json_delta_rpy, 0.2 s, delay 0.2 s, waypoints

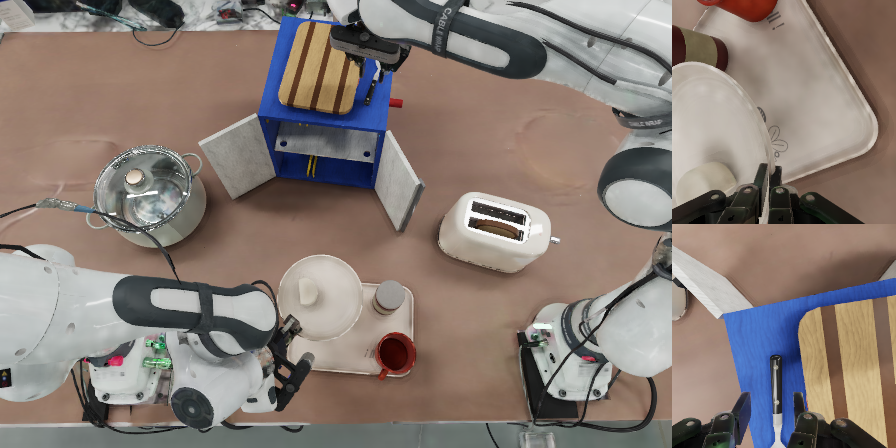R 496 -54 365, 0 0 -100, 33 95 0, 36. L 0 120 111, 39 -33 -86, -70 50 -51, 4. Camera -89 23 1036, 35 0 -94, -1 -100 0

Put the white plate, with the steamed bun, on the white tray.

{"right": {"position": {"x": -0.1, "y": 0.0, "z": -0.2}, "rotation": {"roll": -0.3, "pitch": 0.3, "yaw": -0.5}, "grip": 0.42}, "left": {"position": {"x": -53.7, "y": -10.6, "z": -39.7}, "rotation": {"roll": 0.5, "pitch": 2.5, "yaw": -5.1}, "grip": 0.00}}
